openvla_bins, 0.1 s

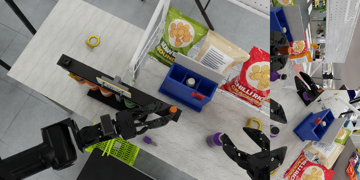R 302 127 759, -20 -46 86, 96 -28 7, 61. L 109 62 755, 95 -30 9, 31 91 -26, 20. Camera 975, 0 -26 -96

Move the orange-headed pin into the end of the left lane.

128 128 128 128 128 128 169 126 124 118 128 128 128 27
